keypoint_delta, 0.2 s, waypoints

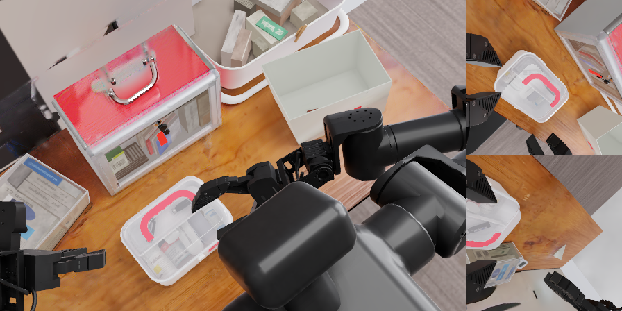R -56 1069 338, -82 46 -34, -57 -70 43, 81. L -258 1011 255, 41 84 35, 91 -37 -16, 37. Camera 1305, 0 91 41, 100 0 0

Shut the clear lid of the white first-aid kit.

done
